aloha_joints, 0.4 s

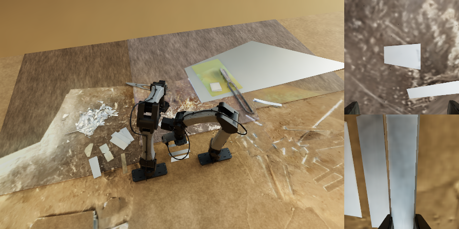R joints 60 83 51 -58 0 -30, 113 -5 59, 0 -1 -100, 100 -1 0, 16. L joints -23 108 89 -72 0 -63, 320 61 101, -2 0 -100, 64 -77 -1, 63. Camera -450 184 1130, 58 -15 -80, -24 -97 0
[-0.408, 1.888, 1.548, -1.250, 0.004, -1.102, 0.64, 1.049, 1.449, 0.888, -1.021, 0.002, -0.519, 0.17]

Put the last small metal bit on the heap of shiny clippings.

[-0.405, 1.914, 1.378, -1.050, 0.004, -1.097, 0.65, 1.049, 1.449, 0.888, -1.021, 0.002, -0.519, 0.11]
